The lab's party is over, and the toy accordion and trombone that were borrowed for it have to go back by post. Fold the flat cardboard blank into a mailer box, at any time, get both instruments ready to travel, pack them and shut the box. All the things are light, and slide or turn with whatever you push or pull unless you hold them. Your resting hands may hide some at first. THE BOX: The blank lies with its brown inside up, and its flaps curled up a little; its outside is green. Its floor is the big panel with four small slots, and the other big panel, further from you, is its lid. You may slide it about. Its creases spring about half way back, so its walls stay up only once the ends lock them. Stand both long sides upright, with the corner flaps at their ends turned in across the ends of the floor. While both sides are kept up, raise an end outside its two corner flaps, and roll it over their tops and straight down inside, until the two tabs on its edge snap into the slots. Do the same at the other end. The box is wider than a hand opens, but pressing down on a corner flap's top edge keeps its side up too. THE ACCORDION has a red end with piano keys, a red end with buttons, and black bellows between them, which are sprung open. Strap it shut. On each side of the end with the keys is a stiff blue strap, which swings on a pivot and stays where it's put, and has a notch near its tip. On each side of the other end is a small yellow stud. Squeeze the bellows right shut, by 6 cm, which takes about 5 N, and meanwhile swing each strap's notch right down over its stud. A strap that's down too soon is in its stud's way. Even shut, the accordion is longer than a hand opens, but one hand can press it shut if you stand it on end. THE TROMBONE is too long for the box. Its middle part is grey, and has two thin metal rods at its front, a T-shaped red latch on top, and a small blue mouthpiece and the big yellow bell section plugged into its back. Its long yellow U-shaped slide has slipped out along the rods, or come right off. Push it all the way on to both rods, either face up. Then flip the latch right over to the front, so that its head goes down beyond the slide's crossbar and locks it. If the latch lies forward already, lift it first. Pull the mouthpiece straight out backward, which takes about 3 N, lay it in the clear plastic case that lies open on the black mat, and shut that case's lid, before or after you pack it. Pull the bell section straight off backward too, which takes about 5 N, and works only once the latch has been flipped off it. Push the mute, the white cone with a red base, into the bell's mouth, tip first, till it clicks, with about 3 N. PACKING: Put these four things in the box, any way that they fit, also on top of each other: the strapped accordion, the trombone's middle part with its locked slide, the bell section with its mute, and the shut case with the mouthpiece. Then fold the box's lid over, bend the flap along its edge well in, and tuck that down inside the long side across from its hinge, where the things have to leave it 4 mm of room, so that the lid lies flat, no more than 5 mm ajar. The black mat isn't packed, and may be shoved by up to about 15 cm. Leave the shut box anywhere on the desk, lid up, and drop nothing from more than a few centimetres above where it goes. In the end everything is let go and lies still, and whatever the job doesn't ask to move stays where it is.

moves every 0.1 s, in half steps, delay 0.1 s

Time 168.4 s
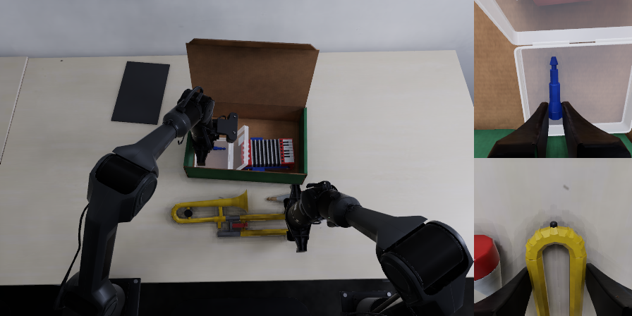C566 R534724303484599499504500400055 L477721356500600500497500400014

L500500498498500500510
L500500498498500500505
hold
hold
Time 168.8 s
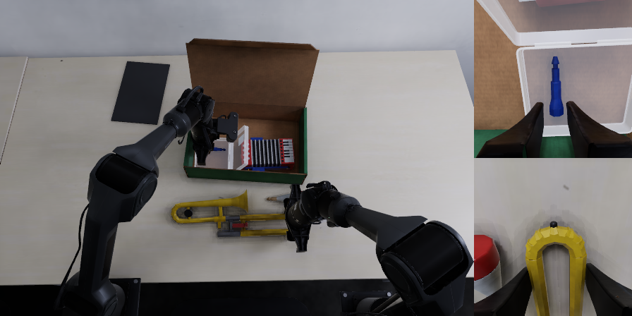C566 R534724303484599499504500400055 L478721357500600500497500400024

hold
L498480498
L498460496
L535438482506502496500
L570420470513500489500
L594400469517500485500
